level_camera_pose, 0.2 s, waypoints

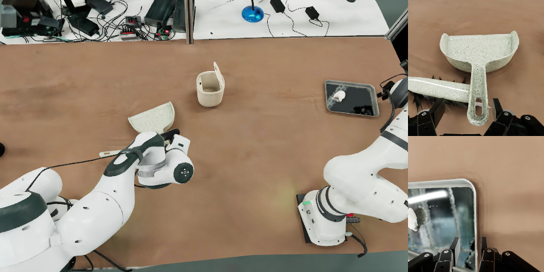R 921 1078 741, -43 90 6, 89 43 -12, 34. L -163 1030 441, -32 73 60, 90 3 43, 67. Camera 1133, 1 90 43, 100 -1 0
R730770435457590506589543488034 L459757360468573560590503543067

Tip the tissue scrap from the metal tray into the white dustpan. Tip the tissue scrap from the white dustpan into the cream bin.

R730773436457590506590543488034 L461760362470571563590500543067
